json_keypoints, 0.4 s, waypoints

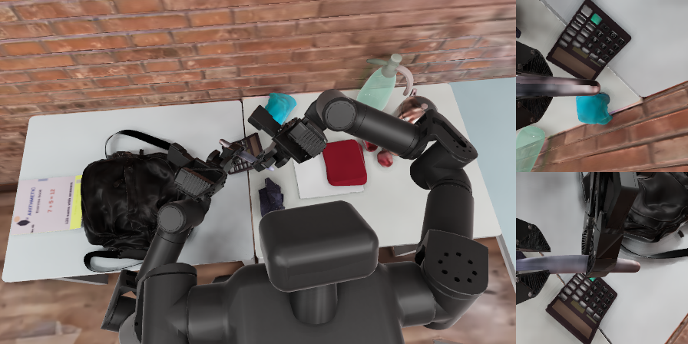R 393 42 195, 13 45 -89, 80 -57 -17, 22. L 432 103 187, 60 -43 -67, 55 -39 74, 23. Camera 22 79 1102, 35 -3 -94, -9 -100 0
{"right": {"points": [377.4, -11.1, 301.7, 376.5, 54.3, 198.9, 409.9, 30.3, 191.8]}, "left": {"points": [360.0, 154.2, 267.4, 444.0, 94.3, 202.6, 420.7, 111.0, 171.0]}}

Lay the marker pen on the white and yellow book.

{"right": {"points": [376.6, -11.0, 301.2, 363.6, 62.4, 201.0, 419.6, 22.9, 188.9]}, "left": {"points": [360.3, 154.5, 267.7, 438.1, 98.9, 194.4, 427.2, 106.8, 179.6]}}
